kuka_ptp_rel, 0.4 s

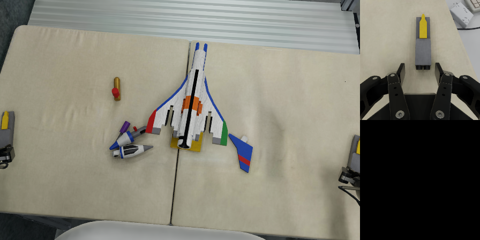R joints 7 -35 -7 -90 49 12 52, 366 -492 59, 56 -16 -81, -28 -96 0, 53. L joints 12 43 7 -90 -41 7 -45, 356 501 58, 57 11 -81, -18 98 0, 53. Camera 98 -28 962, 39 3 -92, 8 -100 0

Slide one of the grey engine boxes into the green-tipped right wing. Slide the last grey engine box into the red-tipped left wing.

R: PTP_REL {A1 -0.06, A2 -0.21, A3 -0.17, A4 1.02, A5 -0.30, A6 -0.81, A7 -0.54}
R: GRIP(53.7)
L: PTP_REL {A1 0.00, A2 0.03, A3 0.17, A4 0.85, A5 0.02, A6 -0.73, A7 0.43}
L: GRIP(53.7)
